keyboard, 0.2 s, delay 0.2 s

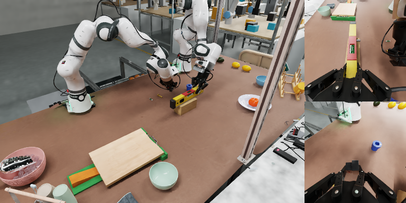R 130 785 1402, 21 81 55, 93 1 -37, 44. L 296 739 1255, -44 82 -36, -62 2 78, 33. Camera 857, -1 55 84, 100 1 0

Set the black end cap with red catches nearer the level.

R> d1 f7 w1 x39 L> x33
